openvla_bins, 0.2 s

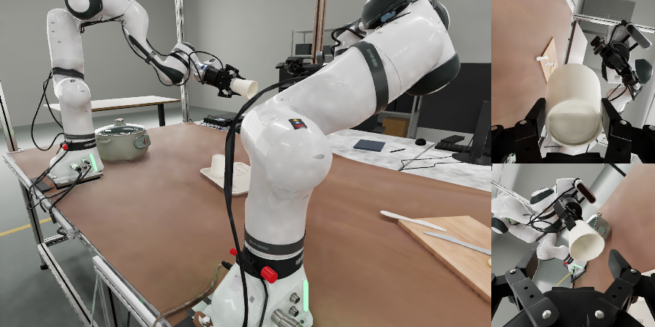R 131 -341 1143, -88 -9 47, 31 65 70, 88. L -20 -321 1220, 82 40 -42, 30 -91 -28, 61. Camera 469, 0 -95 -33

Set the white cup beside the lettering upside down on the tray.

142 139 117 128 127 115 255 127 141 124 138 127 139 61
